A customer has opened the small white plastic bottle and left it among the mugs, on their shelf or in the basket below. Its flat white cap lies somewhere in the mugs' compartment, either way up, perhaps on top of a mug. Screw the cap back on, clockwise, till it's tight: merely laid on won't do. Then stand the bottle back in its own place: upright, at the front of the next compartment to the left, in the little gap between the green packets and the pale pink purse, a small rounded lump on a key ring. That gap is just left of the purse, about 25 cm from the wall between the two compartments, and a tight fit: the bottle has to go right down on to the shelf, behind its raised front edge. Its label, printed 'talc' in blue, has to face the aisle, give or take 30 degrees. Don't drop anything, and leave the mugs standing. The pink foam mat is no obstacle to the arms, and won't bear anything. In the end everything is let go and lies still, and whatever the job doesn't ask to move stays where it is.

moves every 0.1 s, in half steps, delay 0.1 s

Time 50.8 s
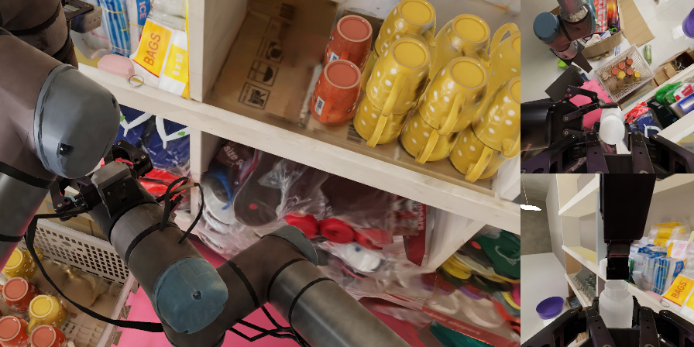C561 R442675359440528575578500562050 L444660357500600500437500578037

R497496499
hold
hold
hold
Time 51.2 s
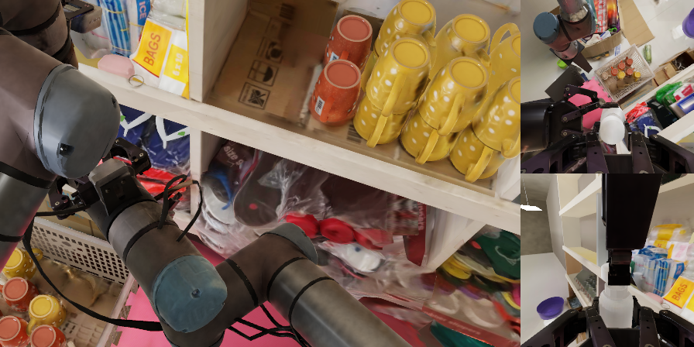C561 R441673359440528575578500562050 L444660357500600500437500578037

R503504501
R503504501
R503504501
R501506502
R500504500
hold
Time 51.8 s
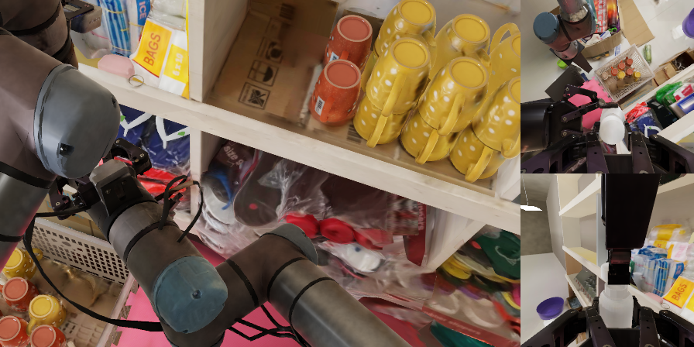C561 R442673359440528575578500562050 L444660357500600500437500578037

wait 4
L499502503
L499506507
L500508509
L499512507
L499516507
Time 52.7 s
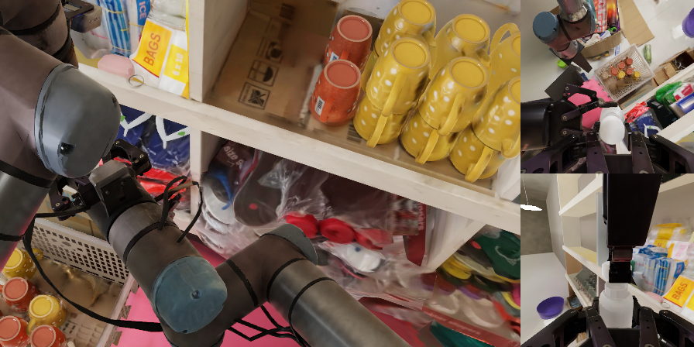C561 R441674359440528575578500562050 L444660357500600500437500578037

L499518503
L499518503
L498516501
L500514500
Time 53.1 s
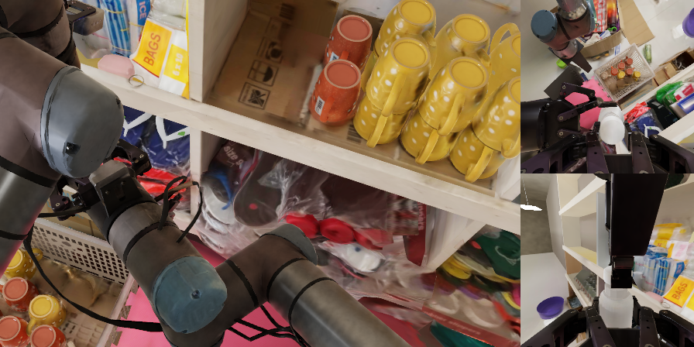C561 R441674359440528575578500562050 L444662358500600499437500578037

L500514500
L500514500
L500514500
L499512498
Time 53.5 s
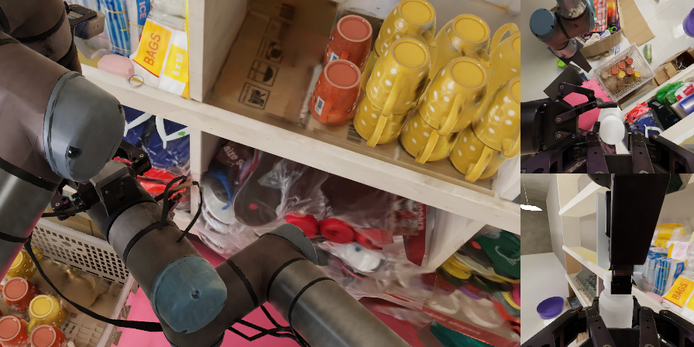C561 R441674359440528575578500562050 L444664358500600499437500578037

L500510500
L500506500
L500504500
L500504500
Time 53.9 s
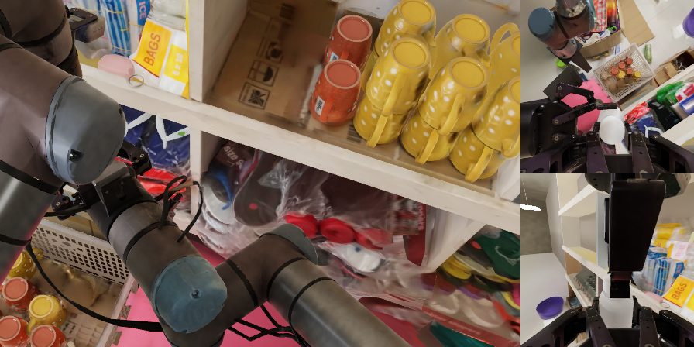C561 R442674359440528575578500562050 L444665358500600499437500578037

L500506500
L500506500
L502504499500516500490
L502504499500532500490
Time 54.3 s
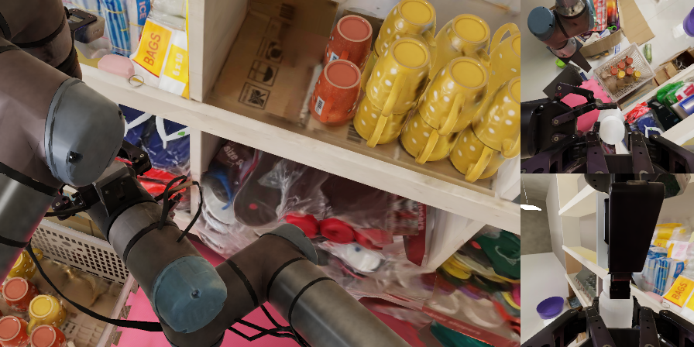C561 R442674359440528575578500562050 L444666358500600500437500578037

L502504499500548500490
L500500500500500500490
L500500500500500500490
L500498500500490500490
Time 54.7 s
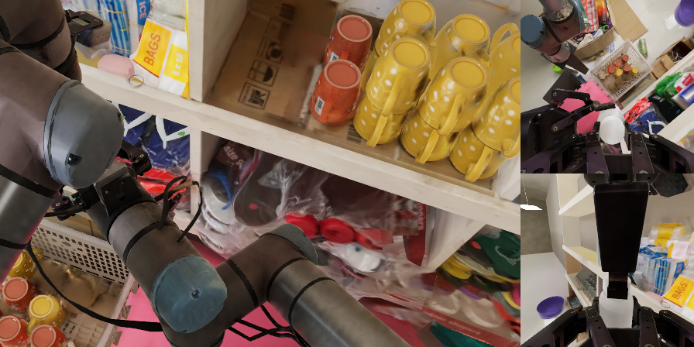C561 R441674359440528575578500562050 L444666358500600500446500584037

L500496500500494500490
L497494499
L497494499
L498494496
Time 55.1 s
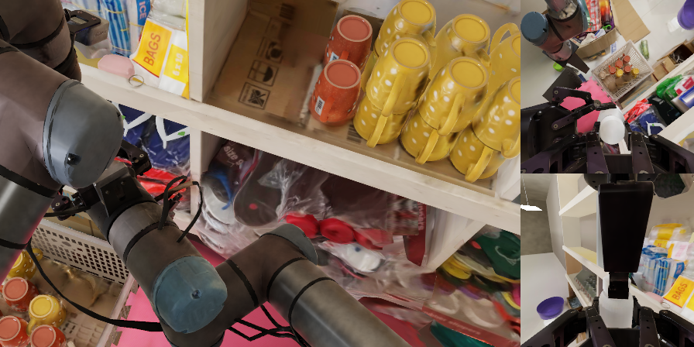C561 R441674359440528575578500562050 L444665358500600500444500583037

L499494498
L499496498
hold
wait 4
L500500500500498500514
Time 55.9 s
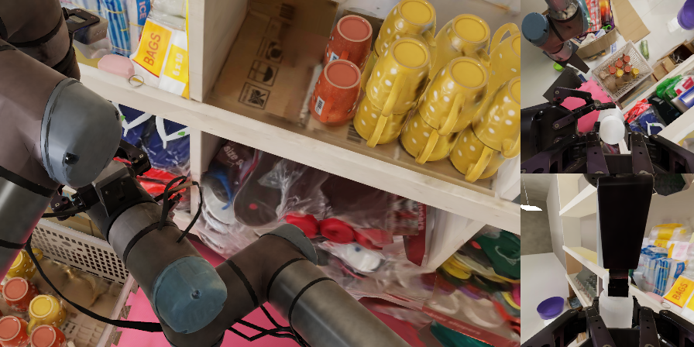C561 R441674359440528575578500562050 L444665358500600500444500583037

L500500500500498500514
L500500500500500500514
L500500500500500500514
L500500500500500500514
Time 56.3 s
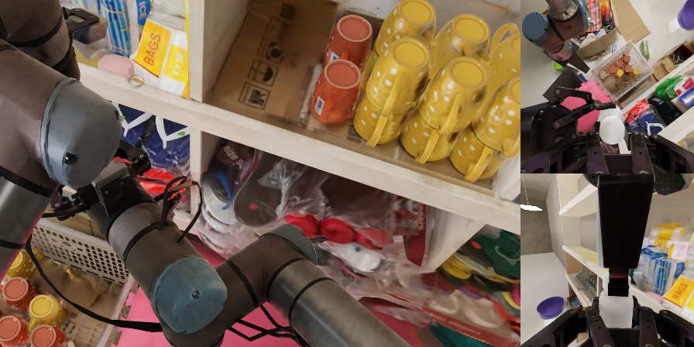C561 R441674359440528575578500562050 L444665358500600500443500582044

hold
hold
hold
hold
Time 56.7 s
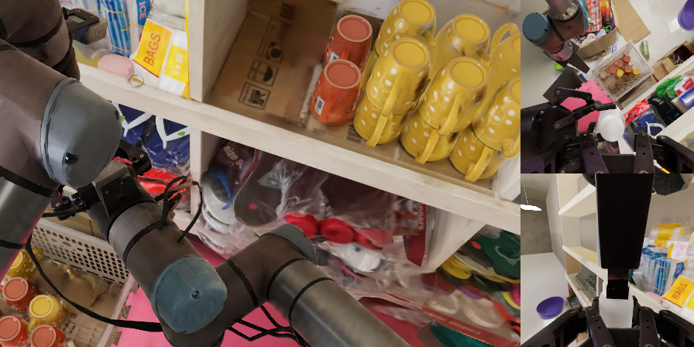C561 R442674359440528575578500562050 L443665358500600500443500582051

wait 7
L499502498
L497504499
L497506499
L496508497
L496508497
L496508497
L497506499
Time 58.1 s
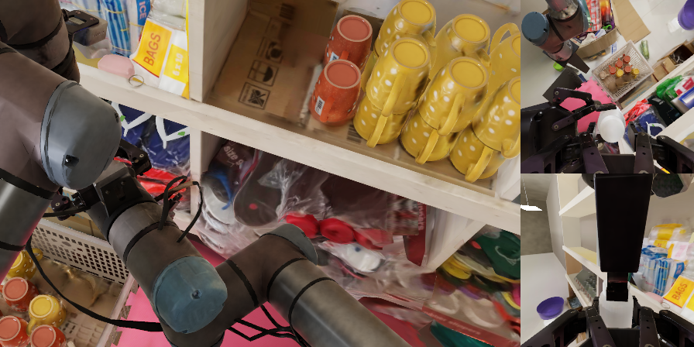C561 R441674359440528575578500562050 L443665358500600500443500582051

L499504498
L499502498500500500460
L500502500500500500460
L500502500500500500460
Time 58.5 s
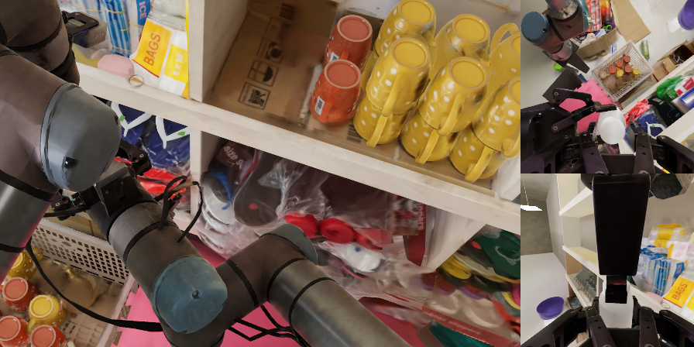C561 R441674359440528575578500562050 L443666357500600500443500582051

hold
L500500500500500500460
L500500500498500501463
L500500500498500501463
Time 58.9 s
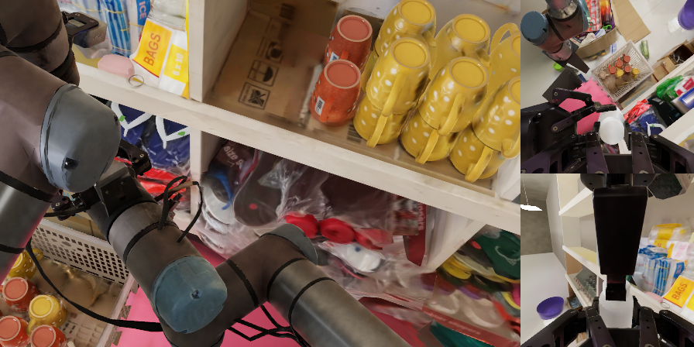C561 R441674359440528575578500562050 L443666358500600501443500582038

L500500500498500501463
hold
hold
hold
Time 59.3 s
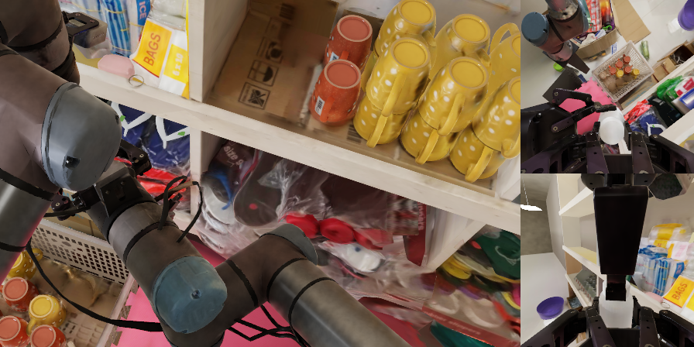C561 R441674359440528575578500562050 L443666358500600500443500582038

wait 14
L500504500
hold
L500504500
L499504498
L499504498500516500490
L499502498500534500490
L499502498500550500490
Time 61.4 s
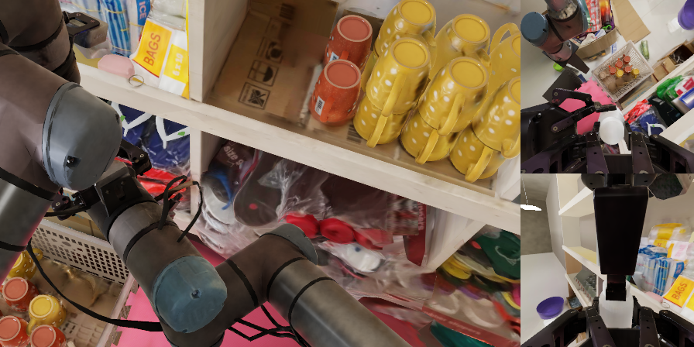C561 R442674359440528575578500562050 L443666358500600500445500583038

L499502498500560500490
L499502498500564500490
L499502498500566500490
L499500498500568500490
